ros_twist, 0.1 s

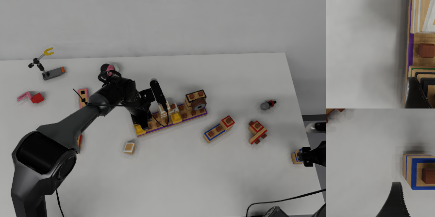R 189 -452 89, 25 1 -97, 0 -100 0, 59. L 363 33 52, 7 -25 -97, -96 -28 1, 31. Camera 5 1 853, 43 -3 -90, -6 -100 1

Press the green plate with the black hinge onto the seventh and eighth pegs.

right_twist: {linear: {x: 0.033, y: 0.007, z: -0.089}, angular: {x: 0.02, y: -0.04, z: 0.03}}
right_gripper: {position: 0.058}
left_twist: {linear: {x: 0.000, y: 0.000, z: 0.000}, angular: {x: 0.00, y: 0.00, z: 0.00}}
left_gripper: {position: 0.050}
